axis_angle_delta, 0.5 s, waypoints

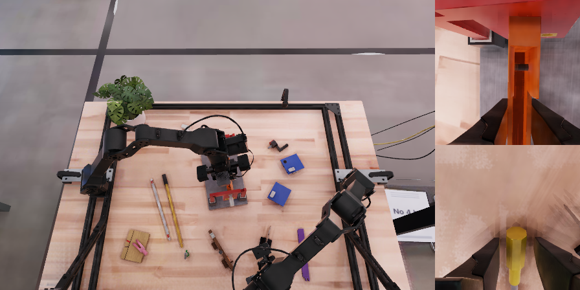R -281 -160 13, 6 -15 -99, 92 39 -1, 24. L 23 -17 74, -21 -27 -94, -17 96 -24, 14. Camera -303 8 1029, 43 1 -90, 1 -100 -1

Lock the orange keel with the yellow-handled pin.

right position: 0.0 0.0 0.0; rotation: -0.71 -0.70 -0.01 0.8; gripper: 0.0
left position: 0.0 0.0 0.0; rotation: 0.46 -0.66 -0.59 0.1; gripper: 0.0
